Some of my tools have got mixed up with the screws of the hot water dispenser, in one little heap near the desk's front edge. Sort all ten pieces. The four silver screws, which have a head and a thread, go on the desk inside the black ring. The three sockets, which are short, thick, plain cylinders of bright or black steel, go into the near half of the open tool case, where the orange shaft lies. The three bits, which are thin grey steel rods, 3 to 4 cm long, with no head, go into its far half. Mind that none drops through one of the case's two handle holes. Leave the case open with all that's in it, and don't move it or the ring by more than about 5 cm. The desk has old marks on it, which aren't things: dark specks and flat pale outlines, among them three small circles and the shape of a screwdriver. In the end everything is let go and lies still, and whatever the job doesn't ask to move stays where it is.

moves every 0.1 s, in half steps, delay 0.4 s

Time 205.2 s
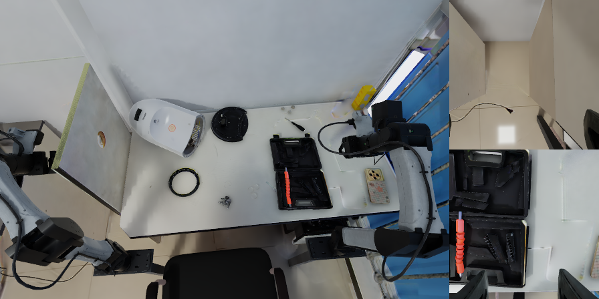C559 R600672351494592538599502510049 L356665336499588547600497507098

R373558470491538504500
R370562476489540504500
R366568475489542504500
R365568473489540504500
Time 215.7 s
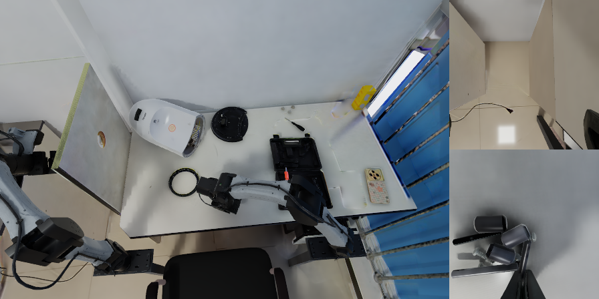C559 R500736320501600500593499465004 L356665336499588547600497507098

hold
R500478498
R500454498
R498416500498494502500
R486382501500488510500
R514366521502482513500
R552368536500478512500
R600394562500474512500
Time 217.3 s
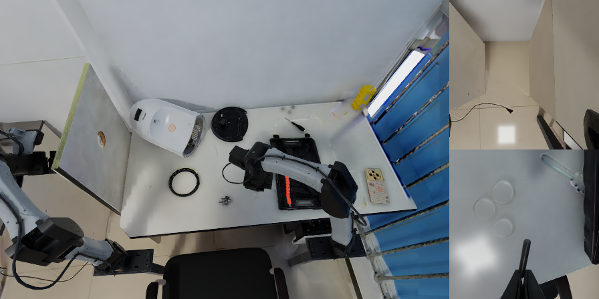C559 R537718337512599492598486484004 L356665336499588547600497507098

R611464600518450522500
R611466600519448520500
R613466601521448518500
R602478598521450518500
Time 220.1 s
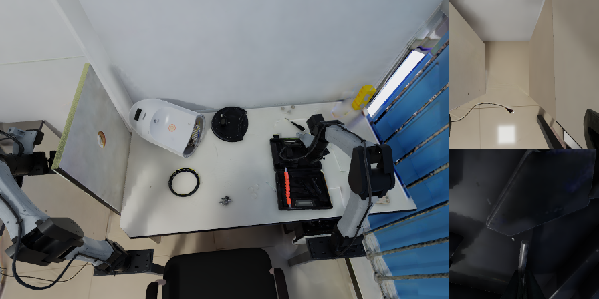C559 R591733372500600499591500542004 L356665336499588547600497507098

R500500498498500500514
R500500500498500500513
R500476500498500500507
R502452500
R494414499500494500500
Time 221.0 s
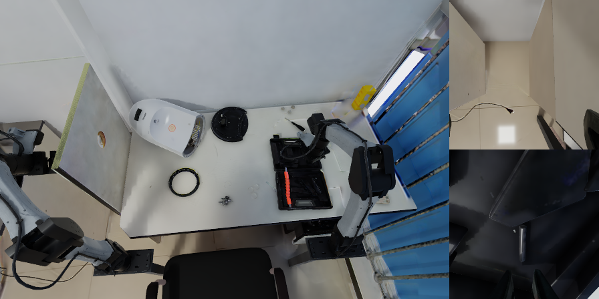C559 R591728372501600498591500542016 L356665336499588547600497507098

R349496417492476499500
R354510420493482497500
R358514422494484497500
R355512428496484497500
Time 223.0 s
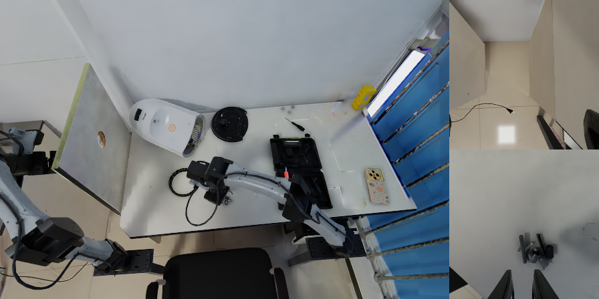C559 R492722327499600501540500592016 L356665336499588547600497507098

R495536505
R497536504
R498536500499496496500
R500532500499498494500
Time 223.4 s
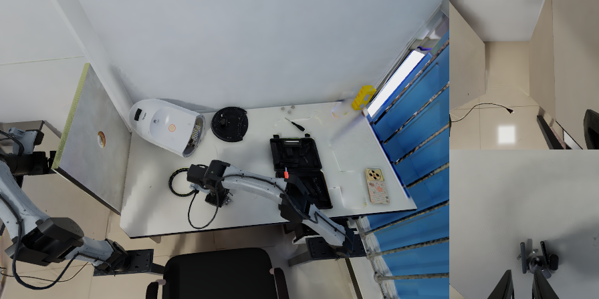C559 R492726327500600500535500594016 L356665336499588547600497507098

R500524500
R500512500
R498496502
R495488503
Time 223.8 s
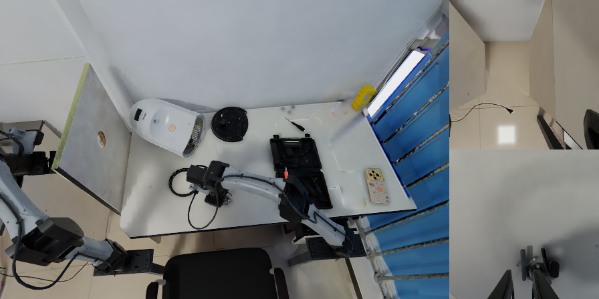C559 R492729327501600500534500594016 L356665336499588547600497507098

R497486504
R497488504
R498490502
R498492502
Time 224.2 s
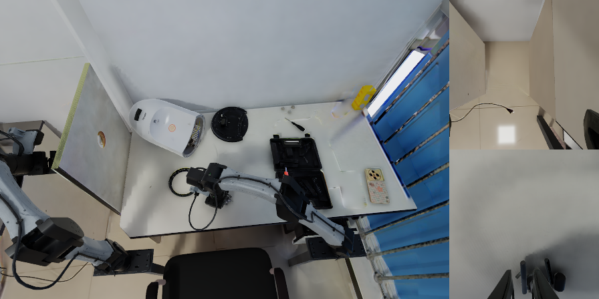C559 R492732327503600499534500594016 L356665336499588547600497507098

R498492500
R500496500
R502496500
hold
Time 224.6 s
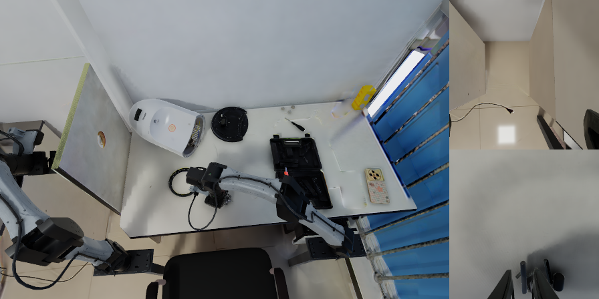C559 R491731327502600499534500594016 L356665336499588547600497507098

R500504500
R500510500
R500516500
R502520498
R504522499
R502522498
R502520500
R500512500
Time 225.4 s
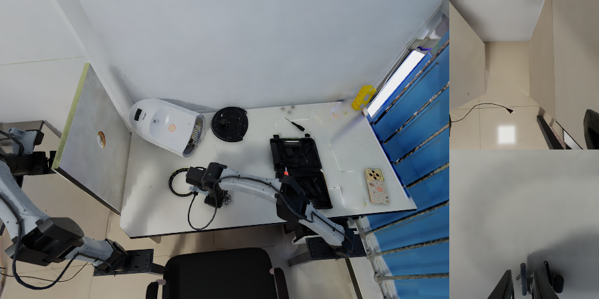C559 R491732327502600499534500594016 L356665336499588547600497507098

R500508500
R500504500
R502504500
R502504498
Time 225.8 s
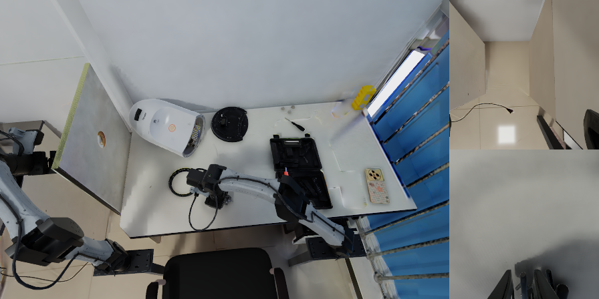C559 R491735327503600499534500594016 L356665336499588547600497507098

R502504498
R502504498
hold
hold
hold
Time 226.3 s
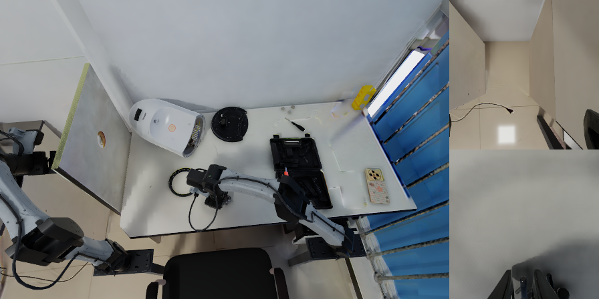C559 R491735327502600499534500594016 L356665336499588547600497507098

hold
hold
R500496500500500502495
R500496500500500502495
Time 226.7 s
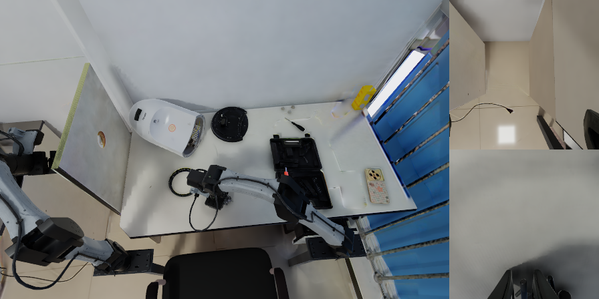C559 R492736327503600499534500594016 L356665336499588547600497507098

R500494500500500502495
R498494500500500502495
R498494500500500502495
R498494500500500502495
R500494502
R500496502
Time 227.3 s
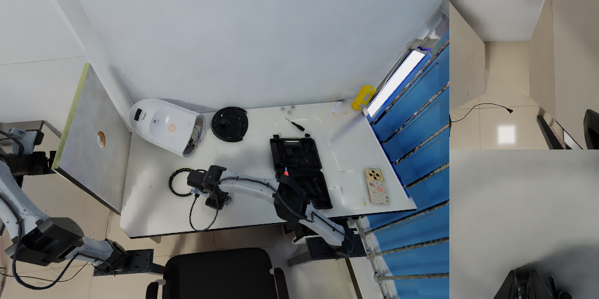C559 R492736327503600499534500594009 L356665336499588547600497507098

hold
hold
R500502500500500498508
R500478500500500500500
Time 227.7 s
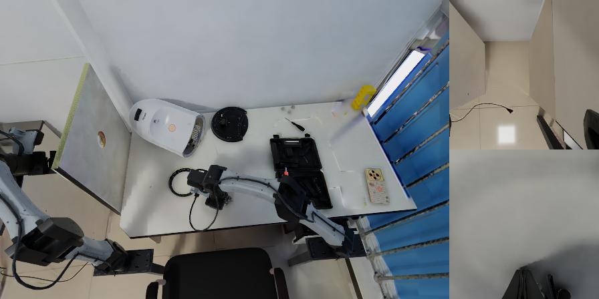C559 R492735327502600499534500594003 L356665336499588547600497507098

R500456500502500502500
R500420502
R502392500503500505500
R539384518
R584396530499500496500
R635436550496500489500
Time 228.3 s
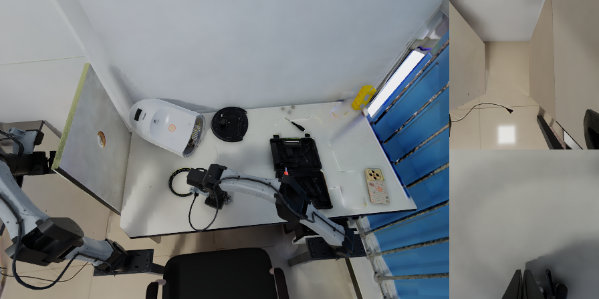C559 R491732327501600500534500594003 L356665336499588547600497507098

R654472570496502487500
R659502575496500489500
R642510578
R632510578502492502500
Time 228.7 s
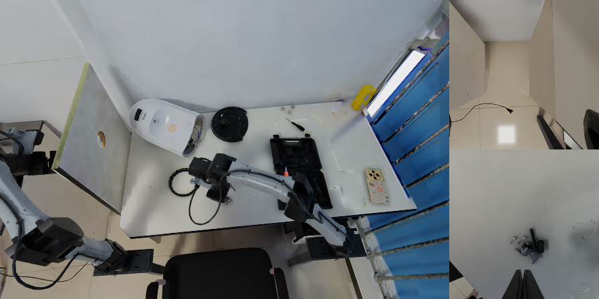C559 R496715330496600502534500594003 L356665336499588547600497507098

R630504579503490505500
R630502579503490505500
R630502579504490503500
R634506576502490500500
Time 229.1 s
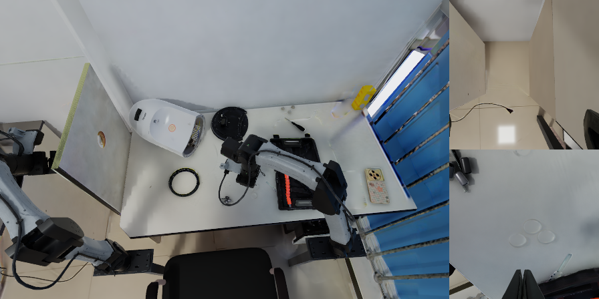C559 R527713342504600497539501592003 L356665336499588547600497507098

R637508573502488500500
R639508571500488500500
R639506571500488500500
R626518564500486500500
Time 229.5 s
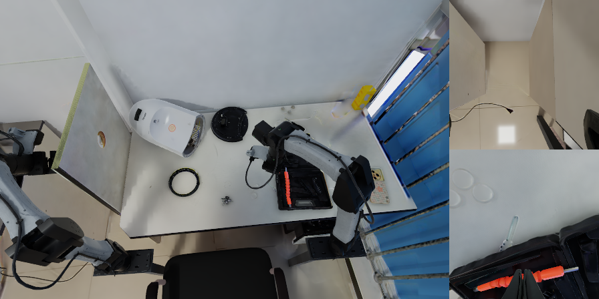C559 R550712355501600498540501592003 L356665336499588547600497507098

R613532558500486500500
R576562541498486500500
R546592527494488497500
R518608512493490497500
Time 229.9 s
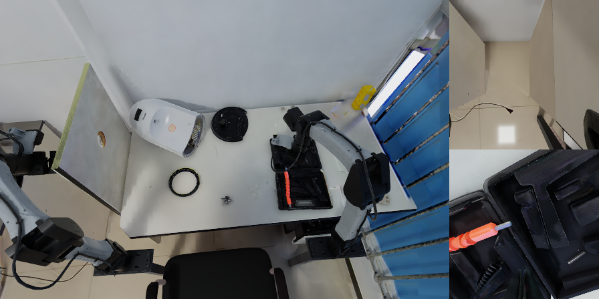C559 R574712367500600499542501591003 L356665336499588547600497507098

R502606509492492499500
R500584510496494499500
R498566512
R496548509
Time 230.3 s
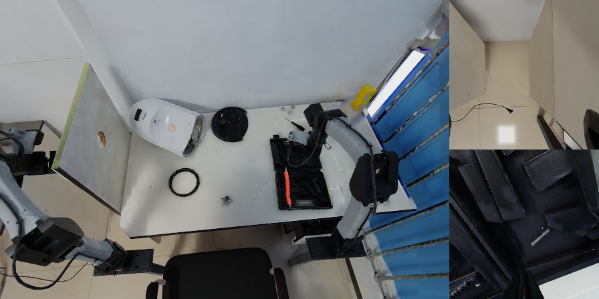C559 R585720371500600500539500592003 L356665336499588547600497507098

R499540504
R500534500492498499500
R501534496490500498500
R501534492490500498500
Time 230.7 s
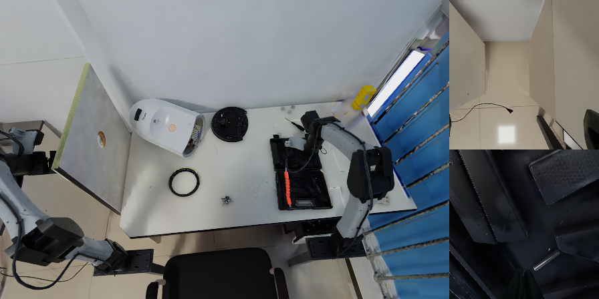C559 R585727372500600501537499593003 L356665336499588547600497507098

R501534492490500498500
R501528492492500499500
R501516494
R500504498
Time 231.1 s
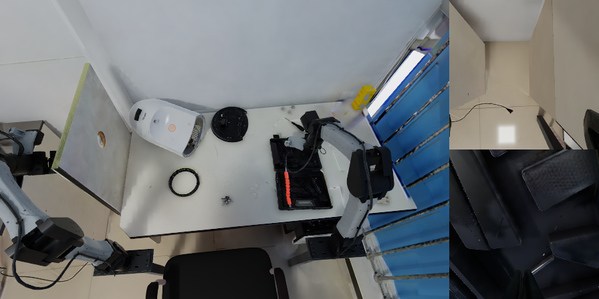C559 R585728373500600502537498593003 L356665336499588547600497507098

hold
hold
hold
R500500500498500500519
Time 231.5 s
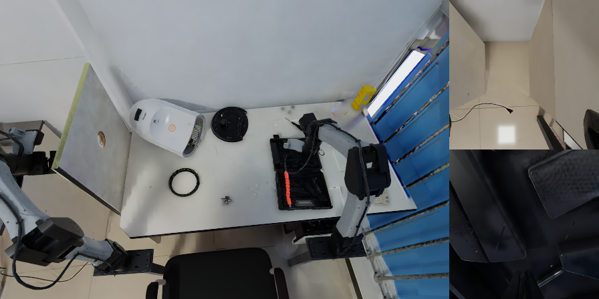C559 R585731373500600499537501593003 L356665336499588547600497507098

R500500500500500500519
R500476500500500500511
R500452500
R494418499
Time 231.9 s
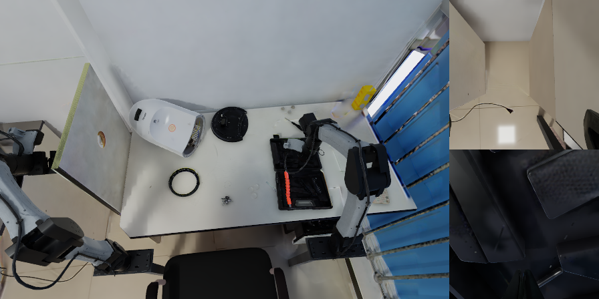C559 R585731373500600499537501593011 L356665336499588547600497507098

R488390498
R450394474
R414406449
R374438423
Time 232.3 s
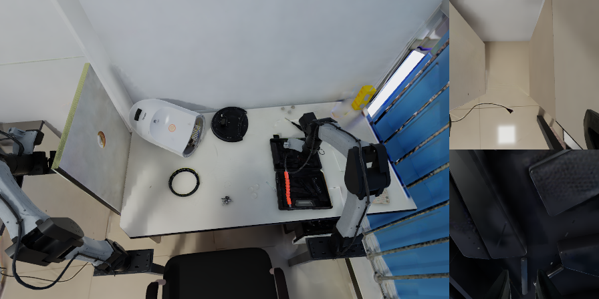C559 R585728373500600498537502593021 L356665336499588547600497507098

R359460419
R360476423502512500500
R363480429502516500500
R362482433504518503500
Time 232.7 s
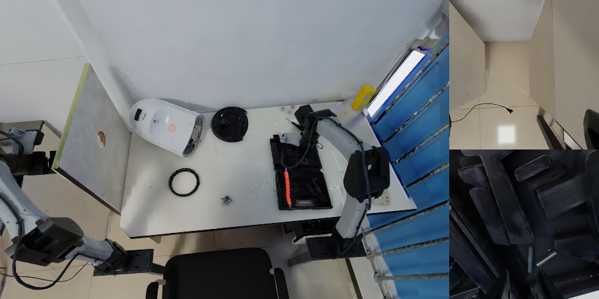C559 R573717369501600498532502595021 L356665336499588547600497507098

R359486439504518503500
R359498439502520500500
R360504435498518500500
R360504435498518500500
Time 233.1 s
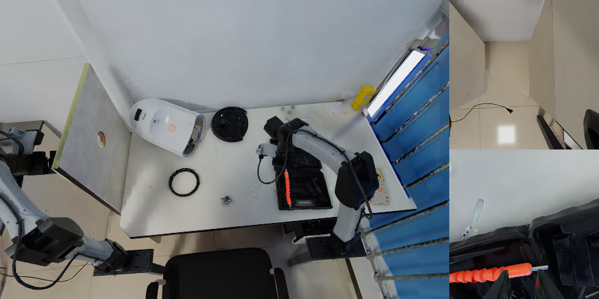C559 R551716358502600498530501595021 L356665336499588547600497507098

R362500435500518500500
R369498437500518500500
R378500436500516500500
R399512444498516500500
